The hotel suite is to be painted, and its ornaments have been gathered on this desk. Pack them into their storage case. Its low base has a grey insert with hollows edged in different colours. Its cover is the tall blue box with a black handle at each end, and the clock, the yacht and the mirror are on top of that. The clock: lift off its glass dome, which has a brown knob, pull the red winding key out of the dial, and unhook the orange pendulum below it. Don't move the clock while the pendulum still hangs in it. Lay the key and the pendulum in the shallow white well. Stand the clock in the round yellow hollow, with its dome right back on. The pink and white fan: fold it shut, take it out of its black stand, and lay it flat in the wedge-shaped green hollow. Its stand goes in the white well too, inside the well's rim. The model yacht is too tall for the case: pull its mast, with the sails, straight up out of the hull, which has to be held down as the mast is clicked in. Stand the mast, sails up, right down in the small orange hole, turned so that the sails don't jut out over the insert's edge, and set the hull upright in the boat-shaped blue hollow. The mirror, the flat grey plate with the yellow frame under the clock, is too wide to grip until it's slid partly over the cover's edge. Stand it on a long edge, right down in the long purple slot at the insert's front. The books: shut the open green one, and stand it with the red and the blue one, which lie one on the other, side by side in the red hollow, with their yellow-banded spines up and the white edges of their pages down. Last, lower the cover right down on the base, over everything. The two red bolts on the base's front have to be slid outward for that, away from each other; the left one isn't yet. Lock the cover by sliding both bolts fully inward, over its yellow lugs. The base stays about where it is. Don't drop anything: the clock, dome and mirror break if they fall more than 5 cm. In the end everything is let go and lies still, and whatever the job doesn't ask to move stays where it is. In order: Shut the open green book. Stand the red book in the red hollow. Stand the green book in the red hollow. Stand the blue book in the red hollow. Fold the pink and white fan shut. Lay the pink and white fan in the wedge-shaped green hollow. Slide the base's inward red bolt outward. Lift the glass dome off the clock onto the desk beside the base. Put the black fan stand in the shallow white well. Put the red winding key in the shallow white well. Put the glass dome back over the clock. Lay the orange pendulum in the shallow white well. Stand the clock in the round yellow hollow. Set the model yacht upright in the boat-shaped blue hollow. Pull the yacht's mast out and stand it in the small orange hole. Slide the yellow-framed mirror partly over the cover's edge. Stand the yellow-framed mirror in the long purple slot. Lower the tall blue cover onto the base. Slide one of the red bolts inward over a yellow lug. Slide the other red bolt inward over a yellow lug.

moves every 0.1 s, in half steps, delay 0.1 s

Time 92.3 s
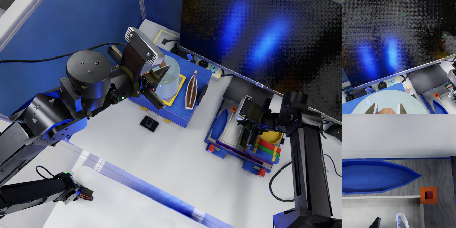C574 R556689297446580527545500589010 L497610310571538559564500423015

R483462464498532501536
R480446463502544499522
R479446470505546497505
R474462470503548496500
R471470472501548497500
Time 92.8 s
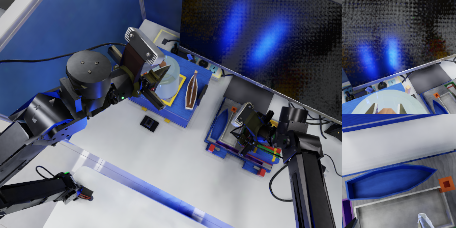C574 R551680288454579539566501575045 L497610310571538559564500423015

R463480478502548499500
R457488481504550500500
R452496483504552500500
R449496487506552499500
R450496489507552501500
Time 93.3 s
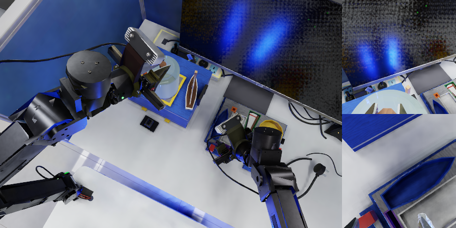C574 R538678280470580552587501549045 L497610310571538559564500423015

R449496487507552501500
R448496489507554501500
R445498491507554501500
R444500498509552500500
R444504503509550500500
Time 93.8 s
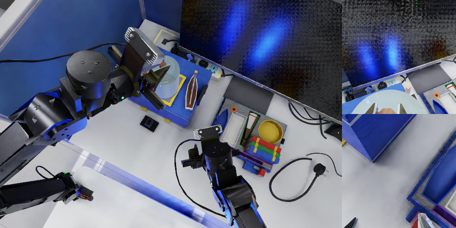C574 R522679275490579561599501516045 L497610310571538559564500423015

R461500507509540500500
R462498514509536500500
R451502519508534498500
R440506518508534498500
R444508522508532498500
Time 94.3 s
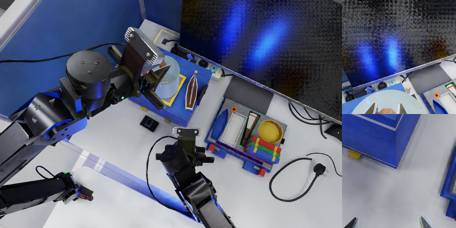C574 R507682277505577563600501491045 L497610310571538559564500423015

R448508530508530498500
R447508532510528497500
R468502522510520497500
R468502522509518496500
R458500532509522496500
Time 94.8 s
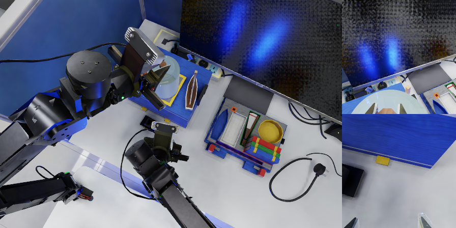C574 R493685282515576563597501476045 L497610310571538559564500423015

R448506530509522496500
R468504517506518495500
R480500518508516494500
R481496520509516496500
R477498518509514496500
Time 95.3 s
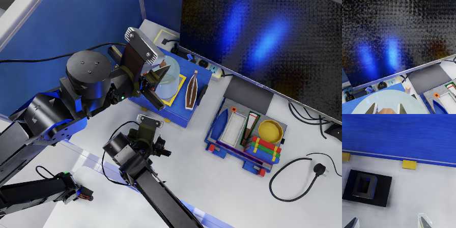C574 R481688287522575562594501465045 L497610310571538559564500423015

R482496513506512495500
R490494511508510494500
R496494511508510494500
R494492512509508496500
R494492512509508496500
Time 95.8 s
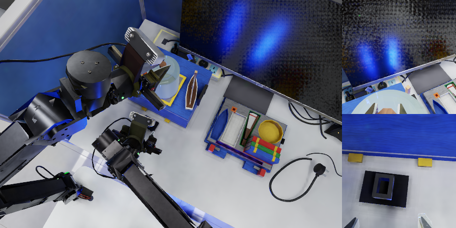C574 R476690290525575561592501460045 L497610310571538559564500423015

R494492510509508496500
R495494509506508495500
R501492506506506495500
R507490505506504495500
R507488505508504494500
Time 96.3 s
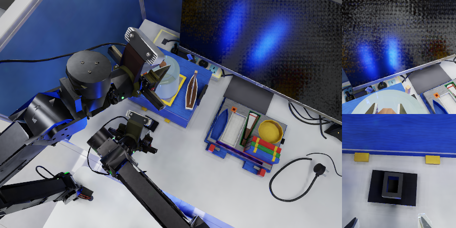C574 R473691291527575560591501458045 L497610310571538559564500423015

R505488506509504496500
R507488505509504496500
R507490505509504496500
R504492505505502497500
R502492504
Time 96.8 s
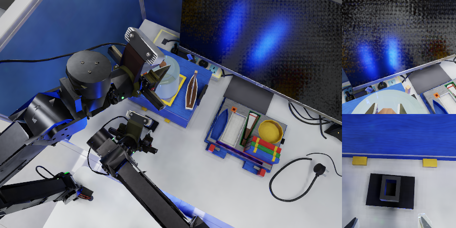C574 R474690291529573562590500457045 L497610310571538559564500423015

R501494502
R499494503
R499496503
R500496500
hold
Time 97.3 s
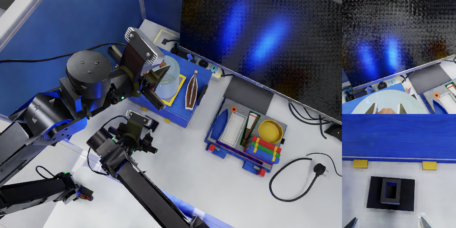C574 R474690291530572562590501457045 L497610310571538559564500423015

hold
R507518514496502502500
R512532525495504503500
R513540527493504503500
R510542522490504503500
R504534518491502504500
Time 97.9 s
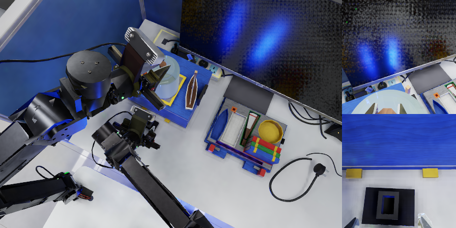C574 R477693296531573561588501453045 L497610310571538559564500423015

R505530511491500504500
R506528508492500502500
R502524508494500501500
R501524506492500502500
R504524505492500502500
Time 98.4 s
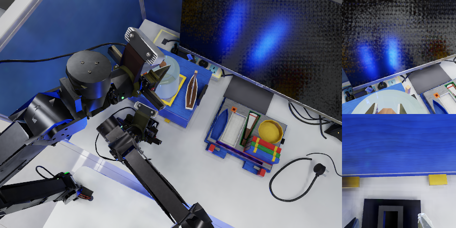C574 R478697299530575558588502452045 L497610310571538559564500423015

R506522504494500501500
R504520503494500501500
R498518501495498503500
R500516500494498501500
R502514499494500501464
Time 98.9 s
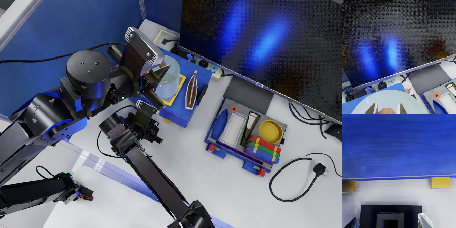C574 R478699301530576557587502451045 L497610310571538559564500423015

R501512497496500500464
R500514496496500500478
R498514496496498502489
R498514496496498502489
R498512496496500502489
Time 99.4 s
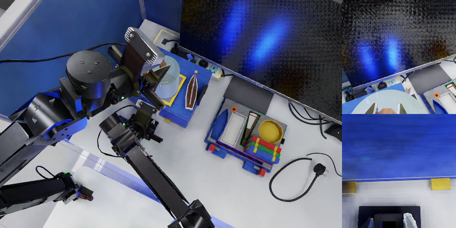C574 R479699301530576557587502451022 L497610310571538559564500423015

R499512498
R499512498
R499512498
R498510496
R498510496
R499510498
R498512496
R499510498
R499510498
R499510498
R499510498
R499510498
R506482486496498502490
R516456472496496502490
